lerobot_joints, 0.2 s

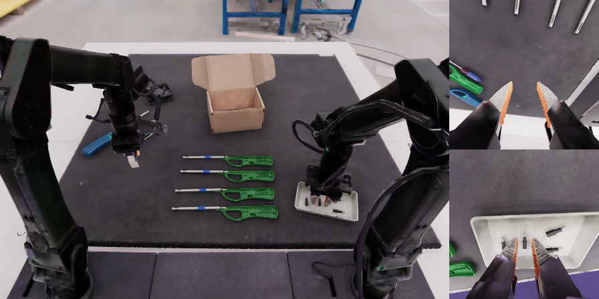R joints 12 94 40 -37 0 23, 228 -252 16, -1 0 -100, -27 -96 1, 23. L joints -10 101 72 -60 0 69, 310 224 100, -2 0 -100, -99 -17 2, 40. Camera -220 -7 623, 73 0 -69, 0 -100 -1
{"right_j1.pos": 12.3, "right_j2.pos": 93.5, "right_j3.pos": 39.7, "right_j4.pos": -37.3, "right_j5.pos": 0.3, "right_j6.pos": 23.1, "right_grip.pos": 26, "left_j1.pos": -10.4, "left_j2.pos": 101.4, "left_j3.pos": 71.6, "left_j4.pos": -60.2, "left_j5.pos": -0.2, "left_j6.pos": 68.6, "left_grip.pos": 44}

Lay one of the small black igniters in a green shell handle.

{"right_j1.pos": 12.3, "right_j2.pos": 93.5, "right_j3.pos": 39.7, "right_j4.pos": -37.3, "right_j5.pos": 0.3, "right_j6.pos": 23.1, "right_grip.pos": 26, "left_j1.pos": -10.7, "left_j2.pos": 101.7, "left_j3.pos": 71.5, "left_j4.pos": -59.7, "left_j5.pos": -0.4, "left_j6.pos": 68.0, "left_grip.pos": 44}
